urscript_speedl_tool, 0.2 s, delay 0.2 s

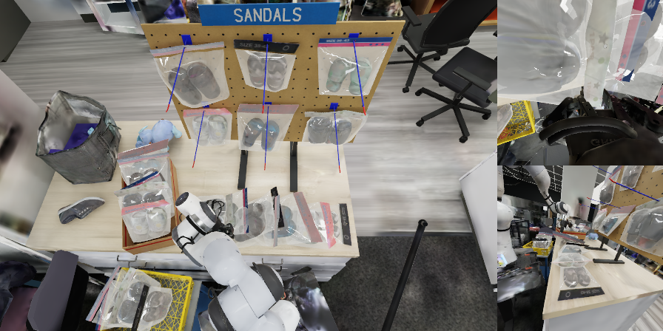R -183 1338 385, 41 89 -19, 91 -42 -2, 46. Camera 1447, -6 87 49, 100 6 0

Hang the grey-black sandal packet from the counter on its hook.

speedl(in_tool([-0.002, 0.002, -0.004, -0.02, 0.00, -0.01]), a=5)
rq_move(236)
